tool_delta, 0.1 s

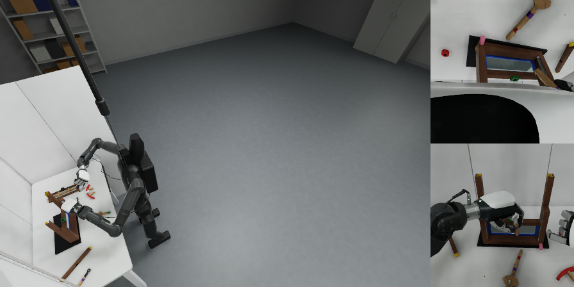R -1086 1451 905, -32 75 -58, 77 -15 -62, 36, tips -60 123 174, -55 183 167, -41 122 106, -58 127 97, -85 124 93. L -1045 1470 784, -20 91 37, -88 -33 35, 11, tips -6 137 182, -6 168 178, 5 124 115, 24 130 113, 45 130 116. Camera 1692, 0 72 70, 100 0 0

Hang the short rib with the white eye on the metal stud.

R493521500505494483497 L494506496500498501489t500500500
